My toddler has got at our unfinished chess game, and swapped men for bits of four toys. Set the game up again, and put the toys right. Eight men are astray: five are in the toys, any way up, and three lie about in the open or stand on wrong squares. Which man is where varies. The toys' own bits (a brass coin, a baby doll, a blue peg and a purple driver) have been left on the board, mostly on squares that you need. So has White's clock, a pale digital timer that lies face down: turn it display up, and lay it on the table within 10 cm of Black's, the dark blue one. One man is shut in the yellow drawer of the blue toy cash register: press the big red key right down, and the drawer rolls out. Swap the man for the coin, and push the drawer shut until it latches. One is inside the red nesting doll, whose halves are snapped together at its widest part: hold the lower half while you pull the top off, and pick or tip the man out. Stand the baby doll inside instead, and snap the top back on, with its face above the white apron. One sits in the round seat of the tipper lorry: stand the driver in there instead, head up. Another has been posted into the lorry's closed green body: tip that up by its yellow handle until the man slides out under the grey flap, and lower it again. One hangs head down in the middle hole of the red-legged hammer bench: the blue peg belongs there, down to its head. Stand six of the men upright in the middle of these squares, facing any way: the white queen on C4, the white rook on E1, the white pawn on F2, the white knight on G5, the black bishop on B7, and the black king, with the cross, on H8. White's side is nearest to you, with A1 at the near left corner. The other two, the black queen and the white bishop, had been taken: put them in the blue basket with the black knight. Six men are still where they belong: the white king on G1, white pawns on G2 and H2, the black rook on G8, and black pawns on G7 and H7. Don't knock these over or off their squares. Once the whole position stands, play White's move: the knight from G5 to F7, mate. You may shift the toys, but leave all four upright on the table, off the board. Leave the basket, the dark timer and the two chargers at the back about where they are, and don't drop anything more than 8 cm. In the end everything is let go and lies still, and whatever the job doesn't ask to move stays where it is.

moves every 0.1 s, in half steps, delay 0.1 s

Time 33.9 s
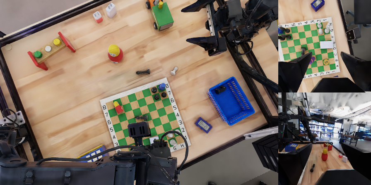C584 R529619312402487483484491598080 L505653221527596504516499401080

L505508496501500506500
L505506498501500506500
L504502498
hold
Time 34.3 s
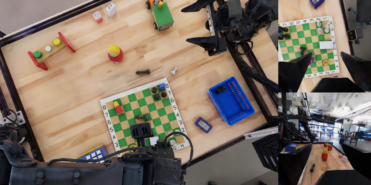C584 R529619312402487483484490598080 L506654220524597504517500401080

hold
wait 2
L510528498500498500500
L519550498500496500500
L521556497500496500500
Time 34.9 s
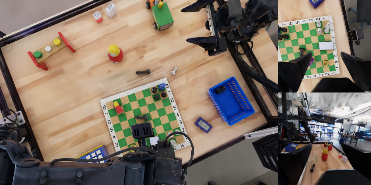C584 R529618312402486483484491598080 L508659220524597504518500402080

L514538498
L511530500
L508528503
L507526501
